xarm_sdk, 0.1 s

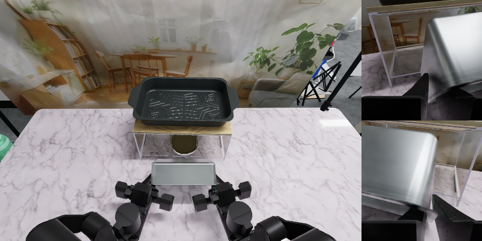R 325 -122 93, 97 22 -14, 23 -97 10, 4. L 325 92 97, 97 -21 -11, -22 -97 -9, 4. Camera 12 -13 721, 68 1 -73, 1 -100 -1
right.set_servo_cartesian([324.9, -122.3, 93.3, 146.4, -80.1, 46.6])
right.set_gripper_position(40)
left.set_servo_cartesian([325.2, 91.9, 96.8, -140.5, -81.9, -52.1])
left.set_gripper_position(39)

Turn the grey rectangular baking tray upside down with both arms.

right.set_servo_cartesian([321.7, -122.4, 89.2, 149.5, -79.4, 43.6])
right.set_gripper_position(0)
left.set_servo_cartesian([321.9, 92.5, 91.2, -141.9, -81.1, -50.9])
left.set_gripper_position(0)
